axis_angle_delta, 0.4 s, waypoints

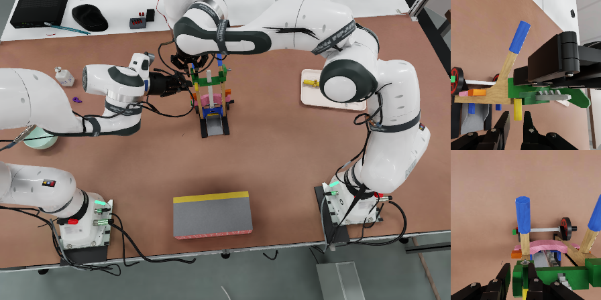R 424 61 284, 2 0 -100, 4 -100 0, 26. L 364 82 283, 36 -71 -60, 1 -64 77, 21. Camera -264 -18 1050, 42 -2 -91, -8 -100 -1

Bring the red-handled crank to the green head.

right position: 0.1 0.0 0.4; rotation: 0.32 -0.31 0.89 0.2; gripper: 2.6
left position: -1.1 1.8 0.7; rotation: -0.25 0.81 -0.53 1.8
